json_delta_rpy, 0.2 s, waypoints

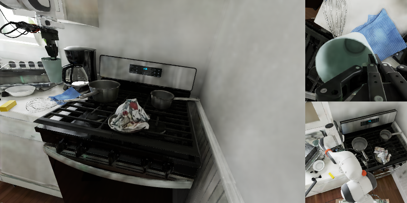R 545 241 248, -7 -6 -100, 67 74 -9, 4. Camera 132 -582 412, 83 36 -43, 45 -89 12

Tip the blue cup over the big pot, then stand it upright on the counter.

{"arm": {"position": {"x": -7.9, "y": 23.5, "z": -21.2}, "rotation": {"roll": -2.2, "pitch": 0.2, "yaw": -3.3}, "grip": 0.00}}
